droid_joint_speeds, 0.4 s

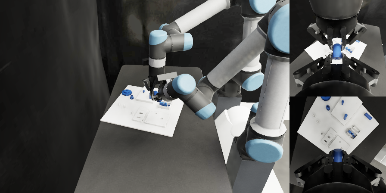R joints -160 -79 106 -117 -90 86, 450 60 162, 0 -1 -100, -91 -42 0, 31. L joints -200 -85 142 -185 -122 34, 432 98 158, 31 -67 -67, -91 -42 0, 31. Camera 441 1030 771, 5 -84 -55, -100 -7 0

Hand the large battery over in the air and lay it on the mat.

[0.00, 0.00, 0.00, 0.00, -0.01, 0.00, 0.40, 0.00, 0.00, 0.00, 0.00, 0.00, 0.00, 1.00]
